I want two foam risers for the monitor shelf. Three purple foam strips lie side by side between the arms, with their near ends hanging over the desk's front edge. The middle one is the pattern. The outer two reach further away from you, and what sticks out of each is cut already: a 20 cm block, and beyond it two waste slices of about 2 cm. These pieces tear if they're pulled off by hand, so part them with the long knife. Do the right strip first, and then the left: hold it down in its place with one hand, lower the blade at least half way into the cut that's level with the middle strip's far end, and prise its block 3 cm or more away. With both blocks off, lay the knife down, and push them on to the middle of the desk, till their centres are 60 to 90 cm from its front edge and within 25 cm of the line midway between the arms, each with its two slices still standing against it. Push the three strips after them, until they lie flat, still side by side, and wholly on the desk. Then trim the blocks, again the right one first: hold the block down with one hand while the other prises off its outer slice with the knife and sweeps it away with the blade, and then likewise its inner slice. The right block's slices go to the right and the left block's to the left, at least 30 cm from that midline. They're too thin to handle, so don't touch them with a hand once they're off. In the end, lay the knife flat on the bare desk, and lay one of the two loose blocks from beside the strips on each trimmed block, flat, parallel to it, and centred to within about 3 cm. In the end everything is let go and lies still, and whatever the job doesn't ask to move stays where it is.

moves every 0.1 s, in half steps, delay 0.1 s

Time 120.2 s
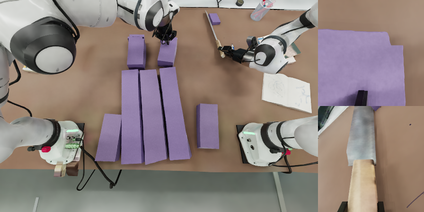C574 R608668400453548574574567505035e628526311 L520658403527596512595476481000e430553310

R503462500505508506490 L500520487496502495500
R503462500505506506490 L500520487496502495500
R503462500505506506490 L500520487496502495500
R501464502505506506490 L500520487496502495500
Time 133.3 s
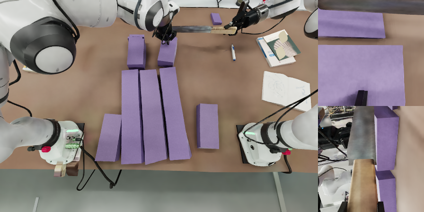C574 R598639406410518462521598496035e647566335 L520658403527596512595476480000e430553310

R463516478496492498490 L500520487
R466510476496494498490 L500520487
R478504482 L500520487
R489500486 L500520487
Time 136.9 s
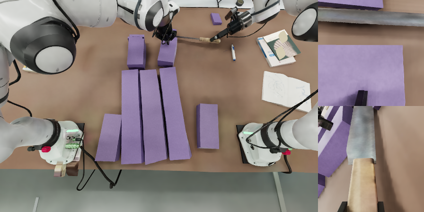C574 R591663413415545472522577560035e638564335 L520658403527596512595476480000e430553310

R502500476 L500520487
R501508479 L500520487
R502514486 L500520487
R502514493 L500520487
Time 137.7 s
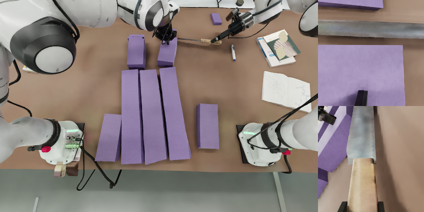C574 R591662409416546472522578559035e637560334 L520658403527596512595476480000e430553310

R499502508 L500520487
R499502508 L500520487
R499502508 L500520487
R499502508 L500520487
R501502507 L500520487
R499502506 L500520487
R501504504 L500520487
R500502503 L500520487
L500520487
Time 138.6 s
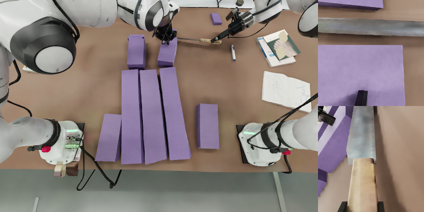C574 R591663409416546472522577559035e637561334 L520658403527596512595476480000e430553310

L500520487
L500520487
L500520487
L500520487
R504500515497498500490 L500520487
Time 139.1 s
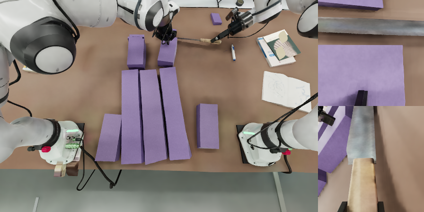C574 R591663410416546471522578559035e637562334 L520658403527596512595476480000e430553310

R506500531499496498490 L500520487
R504500528500498497490 L500520487
R501502514502502496490 L500520487
R495502494502508496490 L500520487
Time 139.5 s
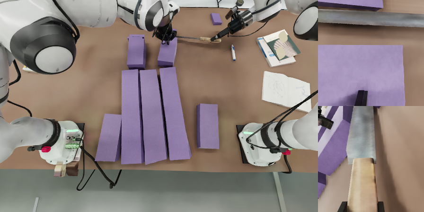C574 R591663413416546471523578558035e638564335 L520658403527596512595476480000e430553310

R491500479502514496490 L500520487
R485502471503520498490 L500520487
R481498462505524496490 L500520487
R479494456506524495490 L500520487
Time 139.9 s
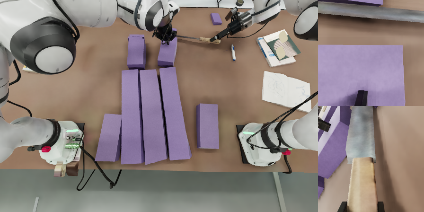C574 R590665412414545476525579556035e637562334 L520658403527596512595476480000e430553310

R476488450508524494490 L500520487
R475486448508524494490 L500520487
R476484446508524494490 L500520487
R476486446506522495490 L500520487
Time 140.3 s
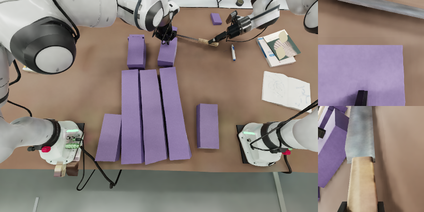C574 R587665408413546485532578554035e635554331 L520658403527596512595476480000e430553310

R477486444506522495490 L500520487
R477486444506522495490 L500520487
R477488447508522494490 L500520487
R476486446508522494490 L500520487
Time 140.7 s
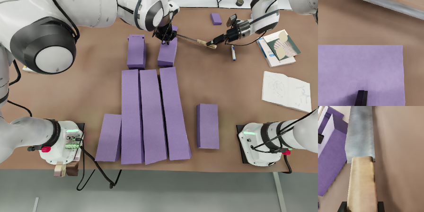C574 R584665405412546494537578551035e632547328 L520658403527596512595476480000e430553310

R477486444507522492490 L500520487
R477486444507522492490 L500520487
R477486444507522492490 L500520487
R480486445507520492490 L500520487
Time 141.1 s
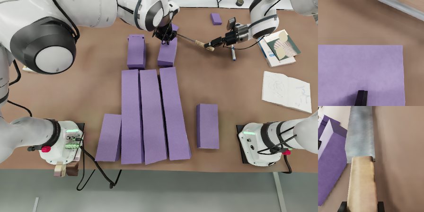C574 R580665401412547503543577547035e631541324 L520658403527596512595476480000e430553310

R480488445507520492490 L500520487
R480488445507520492490 L500520487
R480488445507520492490 L500520487
R480488445505518491490 L500520487
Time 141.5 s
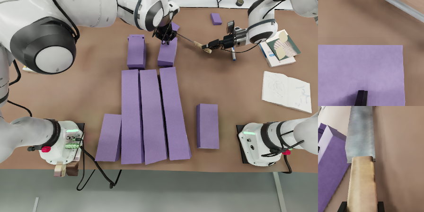C574 R576666399413547512547577543035e629537321 L520658403527596512595476480000e430553310

R482488443505518491490 L500520487
R483488445507518489490 L500520487
R483488445506520488490 L500520487
R483488445506518488490 L500520487
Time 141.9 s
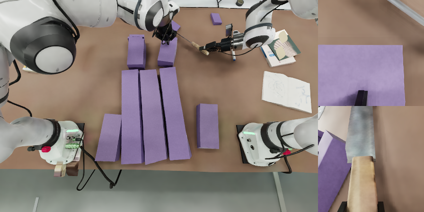C574 R572666396415547521552576539035e626534318 L520658403527596512595476480000e430553310

R482488443504518489490 L500520487
R484488444504518489490 L500520487
R486490443504518489490 L500520487
R487490444504516489490 L500520487
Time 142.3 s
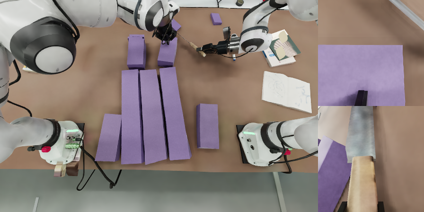C574 R567666394417548530556575534035e624532316 L520658403527596512595476480000e430553310

R487490444503516488490 L500520487
R488490446503516488490 L500520487
R488490446503516488490 L500520487
R488490446503516488490 L500520487
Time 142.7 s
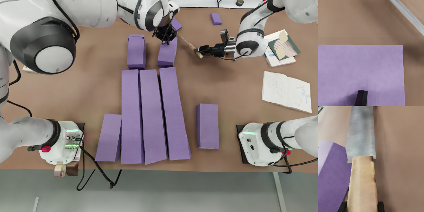C574 R563666393421548538559575529035e622530313 L520658403527596512595476480000e430553310

R490492445502516486490 L500520487
R494492446502514486490 L500520487
R499490450502514486490 L500520487
R523490462502512486490 L500520487
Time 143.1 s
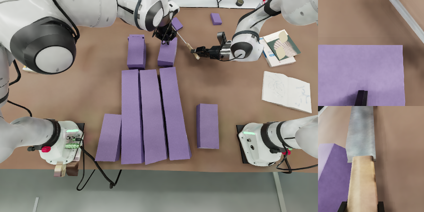C574 R559666391424549544562574525035e619529312 L520658403527596512595476480000e430553310

R549490472500512487490 L500520487
R568488480500512487490 L500520487
R580488486501514489490 L500520487
R586488487500514490490 L500520487
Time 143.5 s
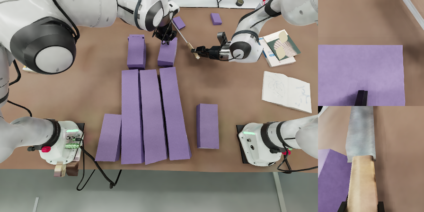C574 R562666394428550549565573521035e619528311 L520658403527596512595476480000e430553310

R585488485500514490490 L500520487
R582486485500514490490 L500520487
R579486482500514490490 L500520487
R578484480498514491490 L500520487
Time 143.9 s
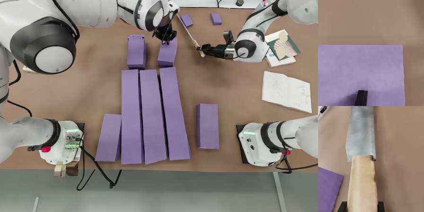C574 R572666398433551554567572516035e621528311 L520658403527596512595476480000e430553310

R577484478498514491490 L500520487
R577482478498514491490 L500520487
R576482477498514491490 L500520487
R577482476499514493490 L500520487
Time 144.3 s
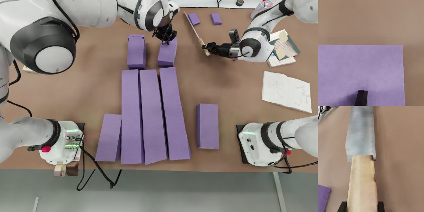C574 R581666401437551558569571512035e624528312 L520658403527596512595476480000e430553310

R576480474498514494490 L500520487
R572480472498514494490 L500520487
R565480470498514494490 L500520487
R558480468498512494490 L500520487
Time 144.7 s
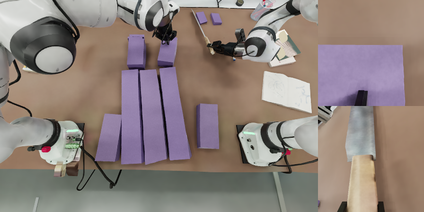C574 R590666404441552562570571507035e626527312 L520658403527596512595476480000e430553310

R553480467498510494490 L500520487
R540480464498508494490 L500520487
R528480461498506494490 L500520487
R518482458498502494490 L500520487
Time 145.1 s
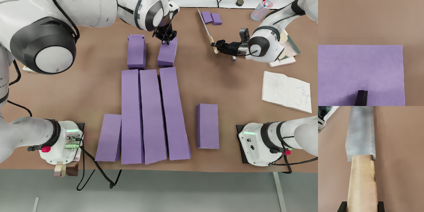C574 R596666405444552564570571504035e627527312 L520658403527596512595476480000e430553310

R511482456498502494490 L500520487
R511482456498502494490 L500520487
R511482456498502494490 L500520487
R511482459 L500520487
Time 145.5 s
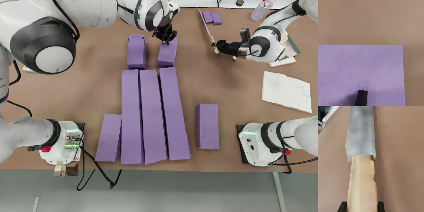C574 R596665404445552565570571503035e627526311 L520658403527596512595476480000e430553310

R506484465 L500520487
R500488474 L500520487
R496494485 L500520487
R492498496 L500520487
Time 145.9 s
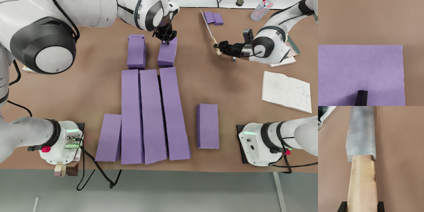C574 R598663399447554565572569501035e628523307 L520658403527596512595476480000e430553310

R492502503 L500520487
R493504508 L500520487
R496504508 L500520487
R499504508 L500520487
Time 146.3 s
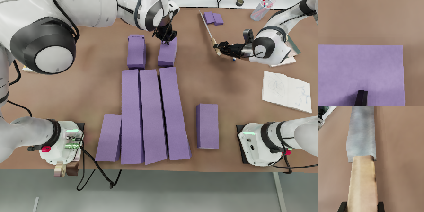C574 R597663398446554564572569502035e628522306 L520658403527596512595476480000e430553310

R500504510 L500520487
R500504510 L500520487
R500504510 L500520487
R499506508 L500520487
R501506507 L500520487
R501508504 L500520487
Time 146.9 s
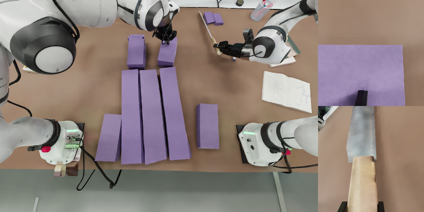C574 R597662399446554565572569503035e628522306 L520658403527596512595476480000e430553310

R500510503 L500520487
R501510502 L500520487
R501508502 L500520487
R502508499 L500520487
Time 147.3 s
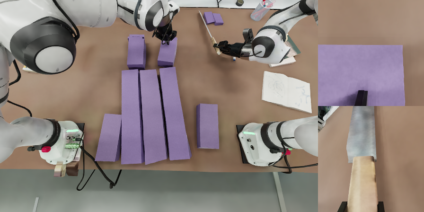C574 R597663400446554565572569503035e628523307 L520658403527596512595476480000e430553310

R502506499 L500520487
R502504496 L500520487
R503504498 L500520487
R503502498 L500520487
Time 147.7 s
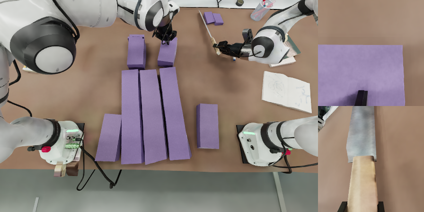C574 R597663400446554565572569503035e627523307 L520658403527596512595476480000e430553310

R503502498 L500520487
R495492496503502500490 L500500487
R485482494508506501490 L500482487
R474470492513510500490 L500450487
R463458488518510501490 L501418484
R451434482517506499490 L500410480495496496500
R447410480516502501490 L497408477494488499500
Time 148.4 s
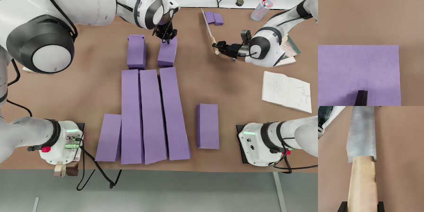C574 R594663401451551571572569501035e626522306 L521653402528595512595475480000e429551309

R444376477511500501490 L493418468491470502514
R442348474510498500490 L489428460488454504508
R451354467507496499490 L486432450486440508515
R458370459505496504490 L486428443485432509500
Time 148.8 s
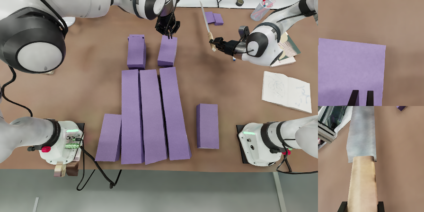C574 R586651401451548572573569503035e625518300 L522643399526596512597474499008e429546305

R466404440503488513490 L483424439483428511515
R470434425500480520490 L479422440484426512508
R466454410498470524490 L477420444486424511515
R462458405499464528490 L478420449486424511508
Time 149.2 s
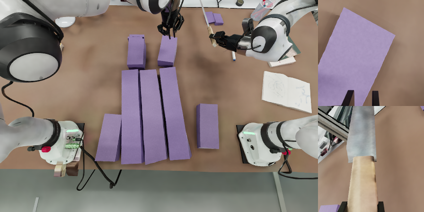C574 R580642395443545569568573508035e626513292 L522634391517598511591480536023e431542299

R460456409498462530490 L482420451486424511515
R460450415496462531490 L483420452486426511508
R456448420493460531490 L486422455487426513515
R454446424492460532490 L486422455487424513508
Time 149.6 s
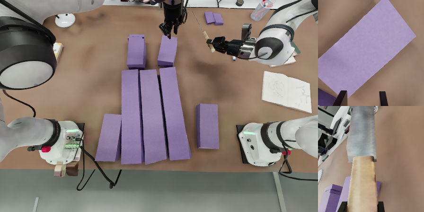C574 R574641386428539558557581515035e628513291 L521625384510599508575487565039e432540295

R450448432490460530490 L488424459489428511514
R448454436489460529490 L489428460489430511507
R443462443486460528490 L493440468492442509509
R439470451485458527490 L493450475492452506500
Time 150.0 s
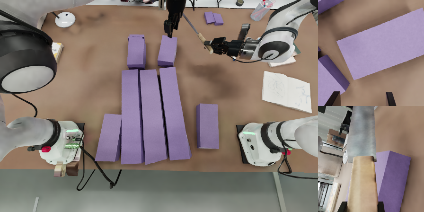C574 R565635377413529540539590520035e629513293 L520614376502600502544497590053e432539293

R433476463482458526490 L497470487495470504500
R429480474482458526490 L498482494497482502500
R424482480481458525490 L499492498498490501500
R418484482478456524490 L500496500
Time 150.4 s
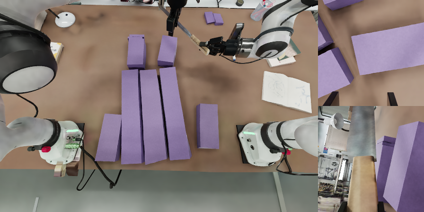C574 R556632372404519522523595519035e628517298 L520611374500600501534499594056e432539293

R411484486477454523490 L501496502
R402482487476454521490 L501494502
R397482491476454518490 L503494500
R394482491475452517490 L503496498
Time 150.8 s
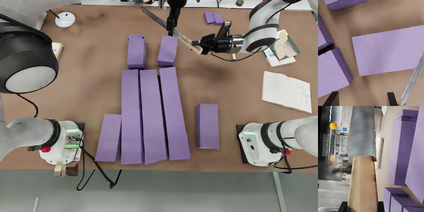C574 R543630372400509502510599511035e625524307 L519611375499600501532499595056e433540293

R405484492478458514490 L503498498
R418486492483462511490
R448490492488472507490
R471490489494480505490
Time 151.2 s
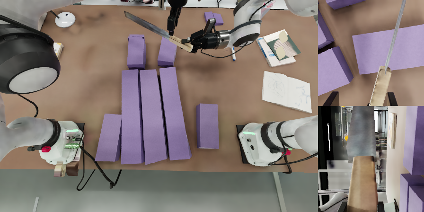C574 R530629372401502487502600502035e621531314 L520610375500600501532500595056e433540293

R490490487497486502490
R499486486498488501490
R501484484499488498490
R501482484500488500490
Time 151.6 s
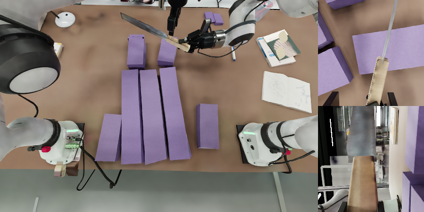C574 R529630372401502484501600501035e620533316 L520610375500600501532500595056e433540293

R500484487500492500490
R501488492
R504492495
R504494495
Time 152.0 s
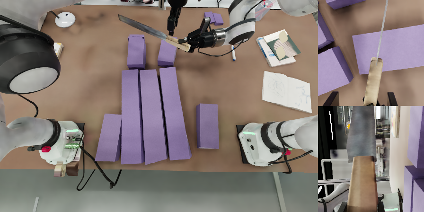C574 R529629371402501480501600501035e620533316 L520610375500600501532500595056e433540293

R503494498
R503494498
R503494498
R503496498
R502496496
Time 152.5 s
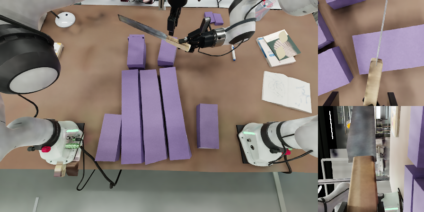C574 R529628371402501480501600501035e621533316 L520610375500600501532500595056e433540293

R502498496
R501500494
R501502494
R501502494
